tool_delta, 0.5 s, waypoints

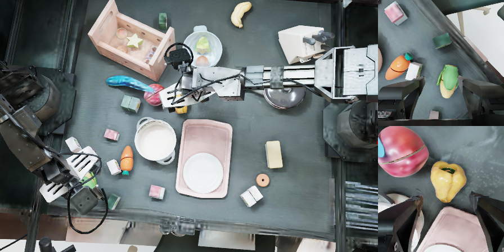R -11 883 254, -20 98 7, 93 17 33, 62. L -256 851 32, 18 97 -19, -73 0 -69, 54. Camera 939, 1 98 21, 100 -1 0

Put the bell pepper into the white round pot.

R501500526500500502501 L476521490500500501508
